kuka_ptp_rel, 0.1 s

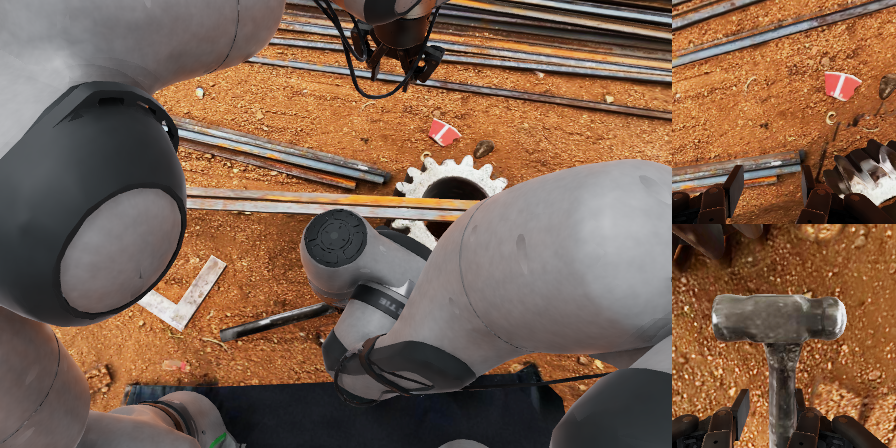R joints -10 12 44 -160 -37 164 135, 267 10 28, 0 -3 -100, -91 -40 1, 41. L joints 0 24 -26 -100 12 122 -15, 601 -17 212, 0 0 -100, -26 -97 0, 52. Camera 112 -5 860, 33 5 -94, 16 -99 0

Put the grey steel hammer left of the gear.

R: PTP_REL {A1 0.37, A2 0.04, A3 -0.25, A4 0.10, A5 -0.33, A6 -0.16, A7 0.47}
R: GRIP(51.7)
L: GRIP(51.7)
